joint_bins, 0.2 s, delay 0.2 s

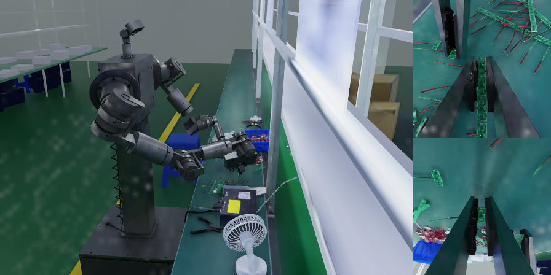R joints 144 -98 -96 -39 19 83 100, 508 41 28, 0 49 -87, -96 -25 -14, 8. L joints 55 73 -27 -95 -22 62 -16, 461 61 43, 35 -59 -73, -89 -45 -7, 8. Camera 513 -1777 891, -10 93 -34, 99 10 0

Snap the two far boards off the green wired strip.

133 125 124 136 122 130 131 6 138 132 126 128 143 125 116 6
